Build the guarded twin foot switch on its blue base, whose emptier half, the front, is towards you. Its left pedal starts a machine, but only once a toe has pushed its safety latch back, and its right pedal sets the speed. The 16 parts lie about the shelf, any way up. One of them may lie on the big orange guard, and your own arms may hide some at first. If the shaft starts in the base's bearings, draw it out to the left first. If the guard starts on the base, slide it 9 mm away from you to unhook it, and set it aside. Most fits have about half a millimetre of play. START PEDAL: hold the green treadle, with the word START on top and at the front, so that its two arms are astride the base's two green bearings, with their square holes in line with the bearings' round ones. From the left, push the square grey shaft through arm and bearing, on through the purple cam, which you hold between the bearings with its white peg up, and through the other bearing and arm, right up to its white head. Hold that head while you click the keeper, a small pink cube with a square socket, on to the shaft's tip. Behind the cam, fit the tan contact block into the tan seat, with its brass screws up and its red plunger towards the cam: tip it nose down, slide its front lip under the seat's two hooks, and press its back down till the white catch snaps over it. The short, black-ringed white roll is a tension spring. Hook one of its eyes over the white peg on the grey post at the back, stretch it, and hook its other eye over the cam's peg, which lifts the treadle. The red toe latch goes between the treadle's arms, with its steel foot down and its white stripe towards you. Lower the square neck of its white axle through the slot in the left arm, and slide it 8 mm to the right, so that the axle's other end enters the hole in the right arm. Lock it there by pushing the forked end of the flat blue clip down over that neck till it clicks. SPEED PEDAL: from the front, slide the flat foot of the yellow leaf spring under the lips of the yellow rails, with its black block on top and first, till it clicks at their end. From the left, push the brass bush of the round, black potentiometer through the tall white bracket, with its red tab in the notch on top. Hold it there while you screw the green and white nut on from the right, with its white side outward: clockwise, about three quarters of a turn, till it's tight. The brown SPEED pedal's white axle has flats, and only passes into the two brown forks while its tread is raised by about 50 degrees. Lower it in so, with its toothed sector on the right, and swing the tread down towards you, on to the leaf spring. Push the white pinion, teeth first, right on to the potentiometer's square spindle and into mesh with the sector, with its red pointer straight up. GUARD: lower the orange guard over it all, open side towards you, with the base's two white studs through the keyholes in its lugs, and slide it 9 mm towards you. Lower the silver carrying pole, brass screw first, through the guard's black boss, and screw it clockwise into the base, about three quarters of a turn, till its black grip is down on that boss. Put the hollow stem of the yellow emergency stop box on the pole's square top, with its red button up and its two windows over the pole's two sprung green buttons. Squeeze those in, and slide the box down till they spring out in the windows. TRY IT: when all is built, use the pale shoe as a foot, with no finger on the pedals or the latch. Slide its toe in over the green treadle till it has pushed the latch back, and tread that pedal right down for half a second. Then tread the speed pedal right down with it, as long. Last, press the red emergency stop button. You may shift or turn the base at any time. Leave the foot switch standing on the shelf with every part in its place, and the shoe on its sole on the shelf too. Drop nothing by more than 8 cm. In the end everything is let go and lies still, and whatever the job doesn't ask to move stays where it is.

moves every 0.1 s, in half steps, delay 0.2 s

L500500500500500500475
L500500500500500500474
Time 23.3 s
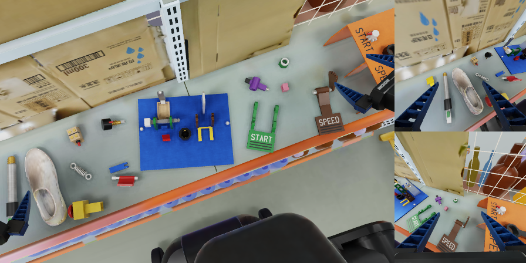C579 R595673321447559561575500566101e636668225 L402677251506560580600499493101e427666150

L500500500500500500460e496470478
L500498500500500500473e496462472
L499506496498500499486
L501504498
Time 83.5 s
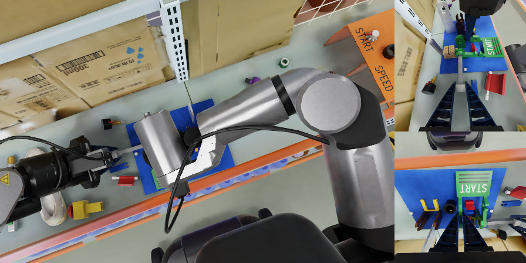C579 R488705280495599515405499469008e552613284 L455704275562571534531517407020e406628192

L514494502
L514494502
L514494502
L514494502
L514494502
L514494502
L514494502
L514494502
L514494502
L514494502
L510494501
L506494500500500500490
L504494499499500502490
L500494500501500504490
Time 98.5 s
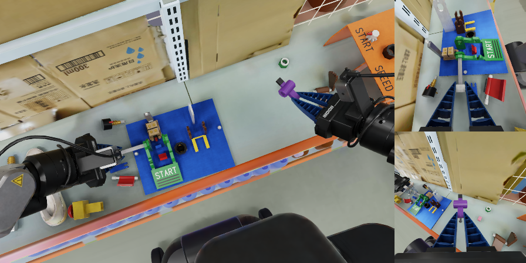C579 R560668304434555551567513573013e633589222 L458704276557575532530517406020e406626194

R535488576485544521490e521534519
R537494577480548525490e522536524
R537502570477550526490e523540528
R534514559470550528490e521546532
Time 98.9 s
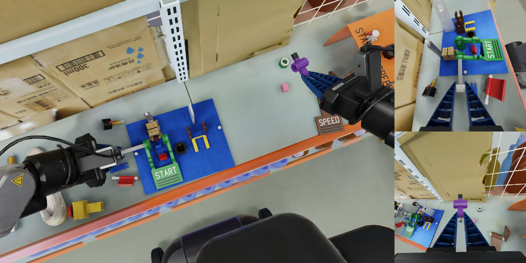C579 R568666319445553565584532545013e637595225 L458704276557575532530517406020e406626194

R520520542466546529490e516540534
R512524529463540526490e511534537
R502526515463534524490e507528538
R496524507466528521490e504522535
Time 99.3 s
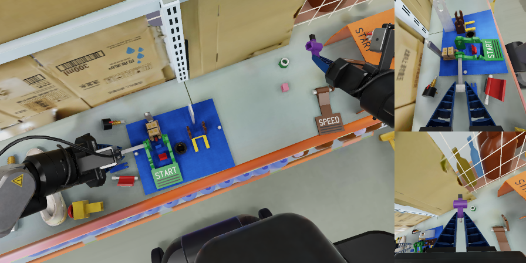C579 R574671327457559568585552508013e640602231 L458704276557575532530517406019e406626194

R490520497470520516490e501518530
R489514495477514512490e499512523
R490506497487508507490e500508515
R496502501495502503490e500504508
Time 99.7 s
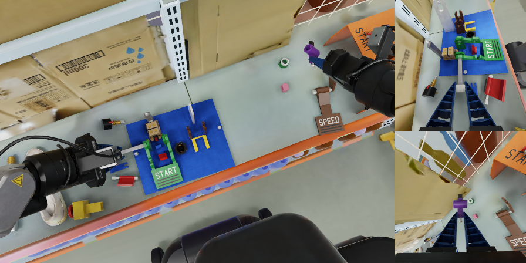C579 R573676328461570560576562478013e641606237 L458704276557575532530517406019e406626194

hold
hold
hold
hold
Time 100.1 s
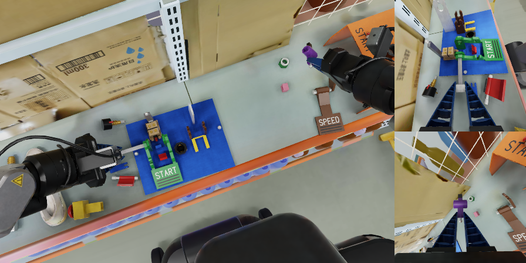C579 R573676327461571558574562474013e641607238 L458704276557575532530517406019e406626194

hold
R498502499497502501490e499502504
R495508494489506503490e499504510
R488514486479512508490e498506518
R478514476469514511490e496508526
R472516464461514511490e494510532
